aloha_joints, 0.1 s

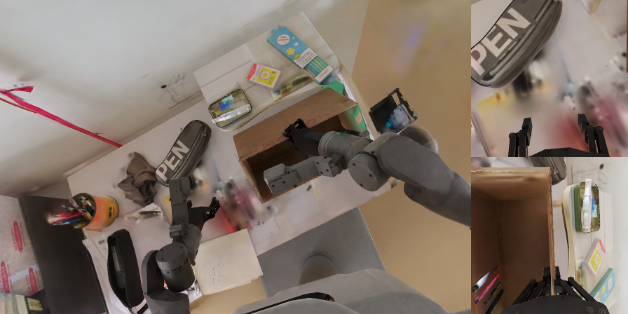R joints -5 35 -28 -132 -52 28 56, 362 -70 204, 59 42 -69, 74 6 67, 3. L joints 31 20 7 -128 -22 59 12, 313 207 82, 56 -9 -82, -21 -98 -4, 64. Camera 156 -52 883, 29 15 -95, -32 -92 -24
[0.533, 0.350, 0.116, -2.230, -0.384, 1.031, 0.208, 0.88, -0.084, 0.611, -0.497, -2.304, -0.902, 0.485, 0.983, 0.04]

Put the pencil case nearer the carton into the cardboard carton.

[0.389, 0.444, 0.150, -2.166, -0.435, 1.054, 0.161, 0.93, 0.028, 0.584, -0.495, -2.265, -0.869, 0.513, 1.118, 0.00]
